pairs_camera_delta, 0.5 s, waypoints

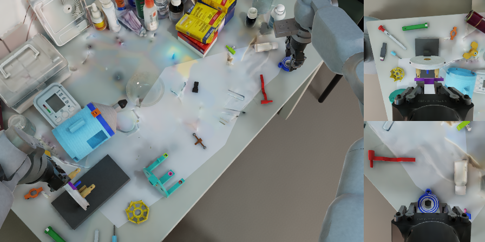R 342 -184 1422, 1 34 94, -13 -93 34, 46. L -276 132 1054, 13 23 96, -68 -68 26, 22. Camera 1280, 0 -35 -94

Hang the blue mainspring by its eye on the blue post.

R: position x=-20 y=-8 z=-49 rotation rx=-4.1 ry=-9.2 rz=-1.5 grip=-46 | L: position x=+0 y=+0 z=+0 rotation rx=+0.1 ry=+0.1 rz=+0.0 grip=-22
